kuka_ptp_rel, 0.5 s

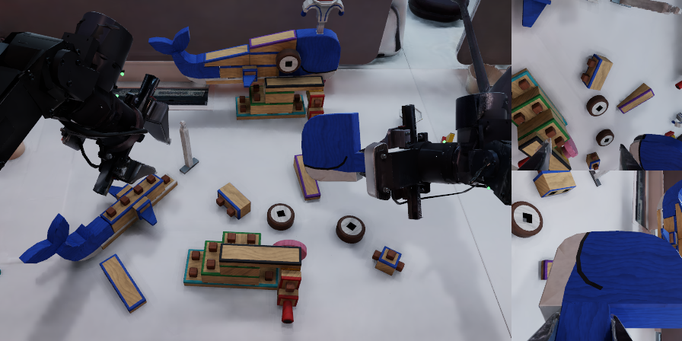R joints 1 105 81 -23 -41 -98, 476 -180 172, 49 67 -56, 68 12 73, 32. L joints -16 112 120 -72 9 -84, 436 145 226, 33 -29 -90, 84 -35 42, 44. Camera 6 2 707, 64 0 -77, 1 -100 1

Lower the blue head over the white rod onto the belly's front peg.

R: PTP_REL {A1 7.26, A2 -0.16, A3 9.26, A4 -12.86, A5 8.93, A6 -17.17}
R: GRIP(18.8)
L: PTP_REL {A1 -3.66, A2 11.63, A3 19.31, A4 -4.96, A5 3.77, A6 -22.38}
L: GRIP(44.5)
